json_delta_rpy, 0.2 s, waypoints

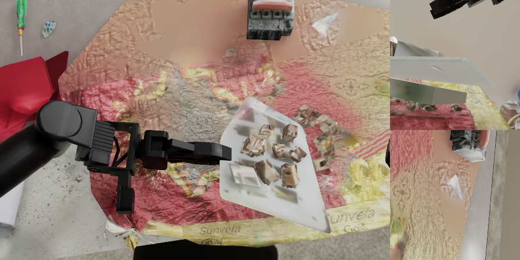R 369 -338 172, 78 21 -59, 26 -97 0, 103. L 306 -11 82, 5 -100 -7, -17 6 -98, 9. Camera 164 14 846, 24 5 -97, 10 -99 -2

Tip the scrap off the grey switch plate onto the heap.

{"left": {"position": {"x": -1.4, "y": -3.4, "z": 2.7}, "rotation": {"roll": -0.4, "pitch": 0.6, "yaw": -0.1}, "grip": 0.00}}
